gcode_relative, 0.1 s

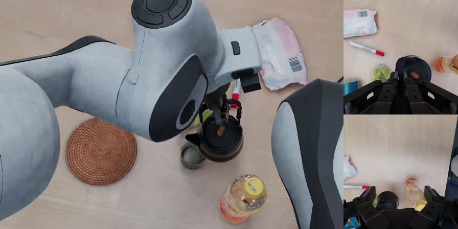R 332 -249 303, 0 -2 -100, -100 0 0, 85. L 420 -92 207, 9 -30 -95, -96 -28 0, 6. Camera 118 -47 889, 36 6 -93, 15 -99 0

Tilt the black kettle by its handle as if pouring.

T2 G91 G1 X-0.8 Y0.7 Z1.6 A-3.7 B-0.9 C-0.4 S0.0
